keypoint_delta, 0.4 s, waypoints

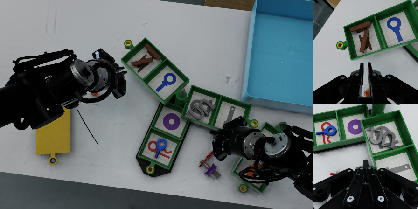R 158 950 165, -41 86 30, 59 0 81, 0. L -95 886 324, 29 87 39, 47 22 -86, 11. Camera 1019, 0 97 25, 100 0 0

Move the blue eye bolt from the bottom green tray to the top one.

R497484495501500499501500499 L538517445507506471490507495
